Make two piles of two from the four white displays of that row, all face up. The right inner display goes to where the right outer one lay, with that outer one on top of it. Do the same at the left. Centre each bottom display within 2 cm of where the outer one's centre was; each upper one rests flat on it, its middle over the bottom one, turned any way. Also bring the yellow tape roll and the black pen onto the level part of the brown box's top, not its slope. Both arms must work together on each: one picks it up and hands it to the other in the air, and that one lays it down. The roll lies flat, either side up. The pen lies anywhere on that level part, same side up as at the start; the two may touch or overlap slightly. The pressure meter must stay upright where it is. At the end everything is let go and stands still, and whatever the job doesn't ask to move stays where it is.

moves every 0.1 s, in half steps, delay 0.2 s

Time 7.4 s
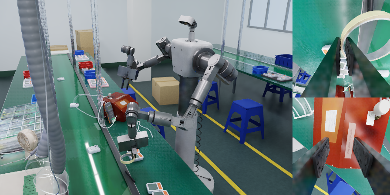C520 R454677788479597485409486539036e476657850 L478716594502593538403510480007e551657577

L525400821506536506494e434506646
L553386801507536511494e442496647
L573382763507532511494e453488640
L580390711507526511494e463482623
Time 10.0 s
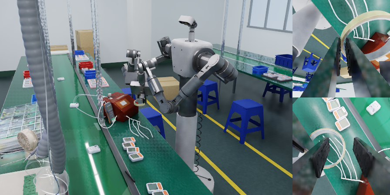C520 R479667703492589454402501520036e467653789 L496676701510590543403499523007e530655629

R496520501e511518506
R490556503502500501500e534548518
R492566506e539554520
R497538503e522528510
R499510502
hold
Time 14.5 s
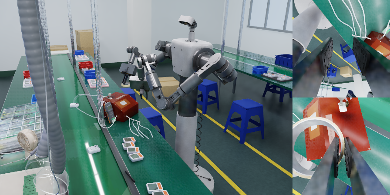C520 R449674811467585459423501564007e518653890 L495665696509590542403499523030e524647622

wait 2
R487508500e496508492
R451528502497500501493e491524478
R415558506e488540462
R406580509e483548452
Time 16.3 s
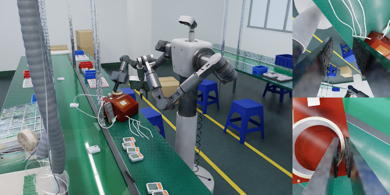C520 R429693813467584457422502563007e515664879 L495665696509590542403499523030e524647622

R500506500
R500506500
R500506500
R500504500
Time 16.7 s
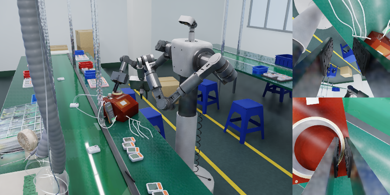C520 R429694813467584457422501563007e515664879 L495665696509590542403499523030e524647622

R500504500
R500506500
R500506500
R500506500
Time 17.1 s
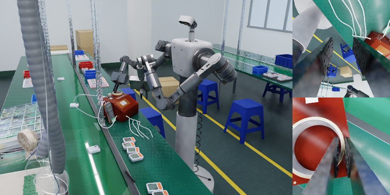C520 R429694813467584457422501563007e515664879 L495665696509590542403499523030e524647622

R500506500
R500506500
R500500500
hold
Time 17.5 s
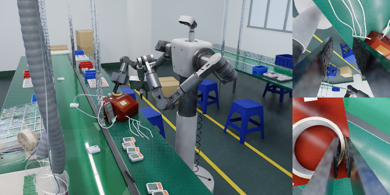C520 R429695813467584457422501563007e516664879 L495665696509590542403499523030e524647622

hold
R502498501
R503498503
hold
R500498500500500500525
R500498500500500500525
R500476500500500500513
R500452500
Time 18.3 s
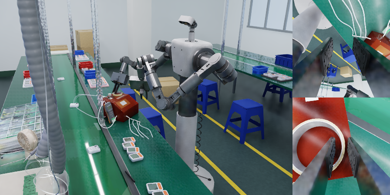C520 R429695813467584457422502563025e516664879 L495665696509590542403499523030e524647622

R526428492
R557416484
R567414483
R567414483
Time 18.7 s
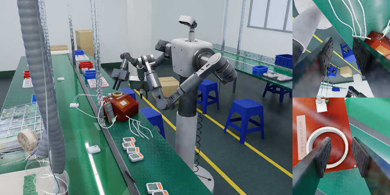C520 R433684812468585457422502563032e512661880 L495665696509590542403499523030e524647622

R537450490
R507486498
hold
hold
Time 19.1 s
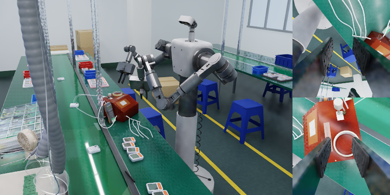C520 R444671809467584457422501562032e509657882 L495665696509590542403499523030e525647622

L485514482501494498500e505506487
L444556431499482496500e519518447
L398614351496468492500e537530401
L375664261490456492500e559536362
L427606334493470495500e542522411
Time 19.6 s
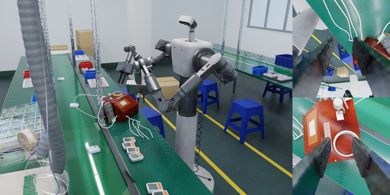C520 R444671809467584457422501562032e509657882 L486674686507590543401501515030e527649615

L447616284488466498500e555518403
L448666159479456499500e585514362
L482618245482468496500e562506403
L519594248482474498500e562498414
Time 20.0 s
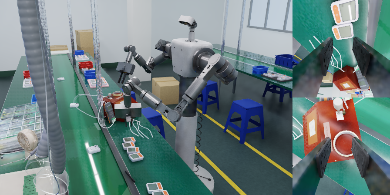C520 R444671809467584457422501562032e509657882 L468703638499593537401503488030e538654592

L544606170473470499500e583492396
L548568267478476496500e559492430
L548538334485486499500e545492450
L544532357487490500500e538490458
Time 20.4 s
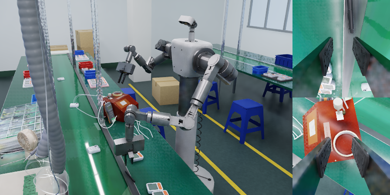C520 R444671809467584457422501562032e509657882 L473726577495598520406502466030e554654570

L531516413492492497500e521492476
L505504487
L499500502
hold
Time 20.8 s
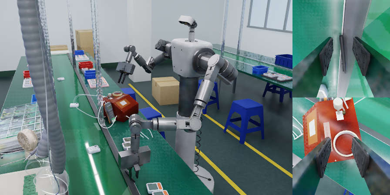C520 R444671809467584457422501562032e509657882 L480731555495599514408500460030e560653564

hold
L497510501e499504504
L494528504e496508511
L494534506e495510513
L496518505e500506506
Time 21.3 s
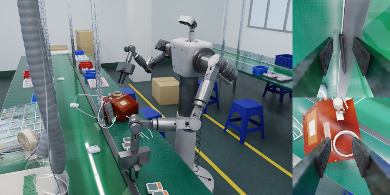C520 R444671809467584457422501562032e509657882 L479732556494599514408500461030e559653564

hold
hold
hold
hold
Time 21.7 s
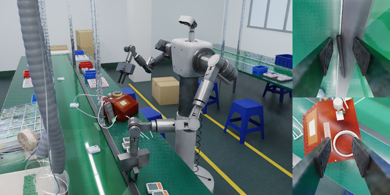C520 R444671809467584457422501562032e509657882 L478735556494599514408500460030e558654566

L500502500
L500504500
L500504500
L500504500
L500504500
L500506500
L500506500
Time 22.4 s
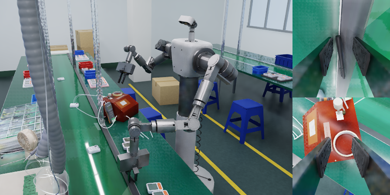C520 R444671809467584457422501562032e509657882 L478735556494599514408500460030e558654566

L502506501
L503506499
L501506498
L500504500
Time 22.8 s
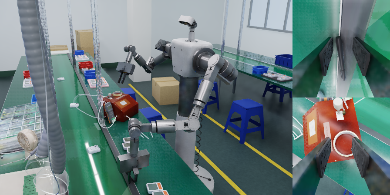C520 R444671809467584457422501562032e509657882 L478737556494599514408500460030e558654566

L500504500
L500500500
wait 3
L500500500500500500470
L500500500500500500470
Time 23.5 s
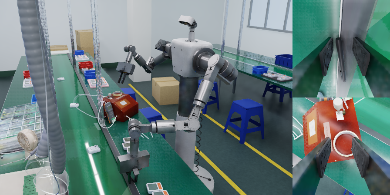C520 R444671809467584457422501562032e509657882 L478737556494599514408500460030e558654566

L500500500500500500487
L500500500500500500487
L500486500500500500487
L500474500
L501444515
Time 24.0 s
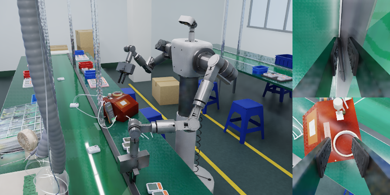C520 R444671809467584457422501562031e509657882 L478737556494599514408500461014e558654566

L502418530
L500448519
L499486502
L499498497
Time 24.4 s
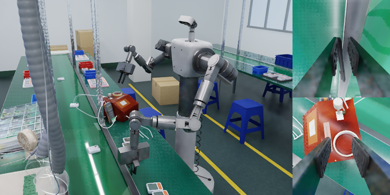C520 R444671809467584457422501562031e509657882 L478726561494599514408500461014e559654565

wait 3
L489494537503504499490e488502511
L461478635507514498490e456504542
L438450754511526498490e418502581
L441414846514538496490e388492619
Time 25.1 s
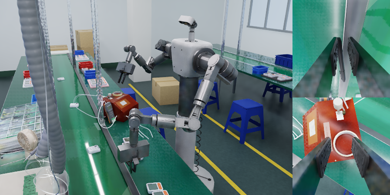C520 R444671809467584457422501562031e509657882 L477724567496599515407502463014e556653567

L469438720509526499490e427490580
L495418730504532499490e426480595
L531376814498544499490e401460643
L525408725501534504490e434470604
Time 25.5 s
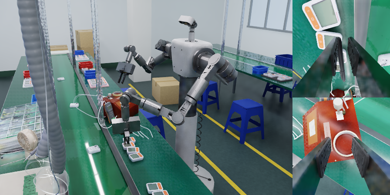C520 R444671809467584457422501562031e509657882 L468710622502597523402506483014e539652587

L549412680496530505490e448464598
L581392709489536507490e440448627
L587390698492540512490e447442627
L560434606493524508490e473462577
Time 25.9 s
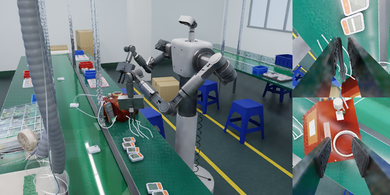C520 R444671809467584457422501562031e509657882 L478689672506598519400504508014e526645608

L523476538497510503490e491486531
L504496508
hold
hold
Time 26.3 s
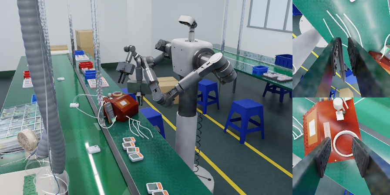C520 R444671809467584457422501562031e509657882 L488677692504599515403500523014e519638625

hold
R502504488499500497500e494506492
R506516458494498494500e483522471
R514528414489496488500e466542439
R524534371489492483500e449554405
R534530332487486483500e432556374
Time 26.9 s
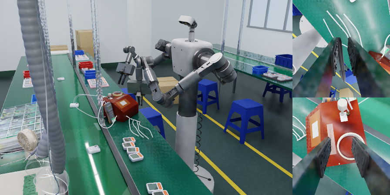C520 R445673803471584455421506561031e506660877 L488677692504599515403500523014e519638625

R545518302489482483500e422550347
R559504283493476485500e412534323
R574486278498472489500e411512307
R590470286504470495500e414486298
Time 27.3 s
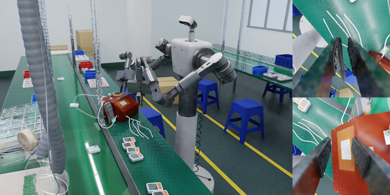C520 R453679768487584447417521552031e493670850 L488677692504599515403500523014e519638625

R599460304509468503500e425464298
R600456330513470511500e441446307
R594458361515474518500e457434326
R583462391515476522500e473432348
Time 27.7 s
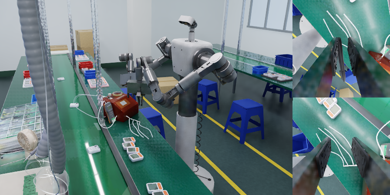C520 R472674726500586449409521535031e477667811 L488677692504599515403500523014e519638625

R569470418512482521500e486436376
R552478444509488518500e493450413
R530488470507492511500e497468448
R510494489e499488478
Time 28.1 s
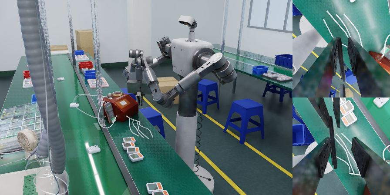C520 R489667705495590458403505522031e471655782 L488677692504599515403500523014e519638625

hold
hold
hold
hold
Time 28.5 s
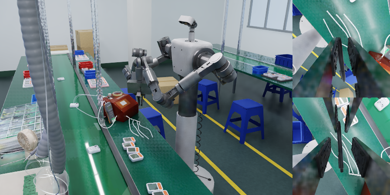C520 R491666702493591459402501520031e472653777 L488677692504599515403500523014e519638625

R501520496500502500500e518524504
R503560492500504500500e548562513
R506570494e555570517
R507536498e530536511
R503508499
hold
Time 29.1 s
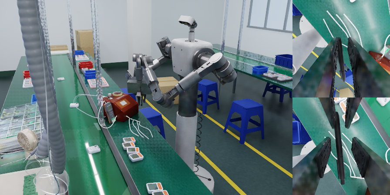C520 R491676702492591460403501523031e478661779 L488677692504599515403500523014e519638625

hold
hold
R500500500500500500468
R500500500500500500468
R500500500500500500486
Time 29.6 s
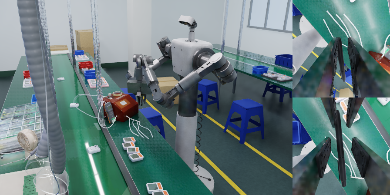C520 R491676701492591460403502523023e479662779 L488677692504599515403500523014e519638625

R500500500500500500486
R500500500500500500486
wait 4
L500498500500500500540
L500496500500500500540
L498452493500498500540
L496408486500498500540e481458517
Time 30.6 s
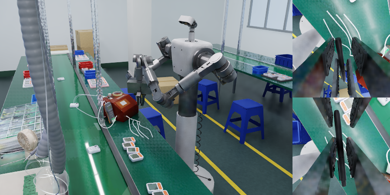C520 R491676701492591460403501522014e479662779 L488677692504599515403500523038e519637625

L496434492501500503532e488472515
L500482500502500501511
hold
hold
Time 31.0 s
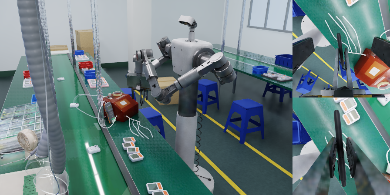C520 R491676701492591460403501522014e479662779 L487665690503599515403499523093e517632627

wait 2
R492502510499502497490e500506511
R469508534498506495490e498516542
R439518570497512490490e497530580
R415524608496520486490e500538619
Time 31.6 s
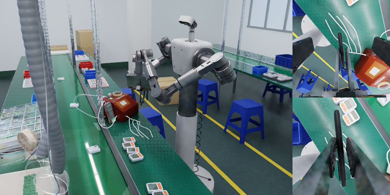C520 R490676702493591459403503524014e479663782 L487665690503599515403499523093e517632627

R400530645496524486490e509540649
R393530678497526490490e519536674
R396526705498528495490e533524690
R408516720501526503490e543508691
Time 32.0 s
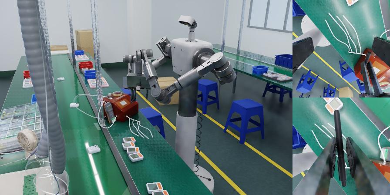C520 R471681727494590457408511536014e480670806 L487665690503599515403499523093e517632627

R423504723506524506490e550492683
R443492709507522509490e552476665
R460482679509518512490e549470638
R475480637509512510490e539470601
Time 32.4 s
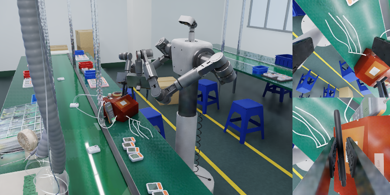C520 R453683771485591460415509552014e488671843 L487665690503599515403499523093e517632627

R486486582506506506490e524480559
R495494532e511492523
R500498506
hold
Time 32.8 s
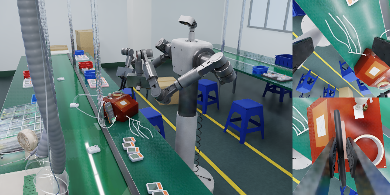C520 R448680796477591467419501559014e495666862 L487665690503599515403499523093e517632627

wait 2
R494518492e508506501
R481556476e525518500
R473588467e536526500
R481578474e532522501
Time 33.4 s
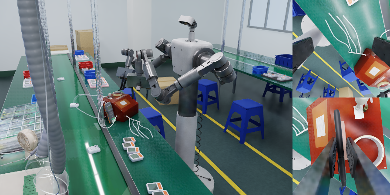C520 R447682794476591466419501558014e496666863 L487665690503599515403499523093e517632627

R493538489e515510499
R499508497
hold
hold
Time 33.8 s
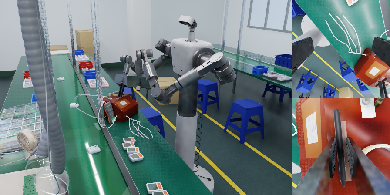C520 R444694790476591466419501558014e501670863 L487665690503599515403499523093e517632627

hold
R500502500
R500504500
R500506500
R500506500
R502504501
R502504501
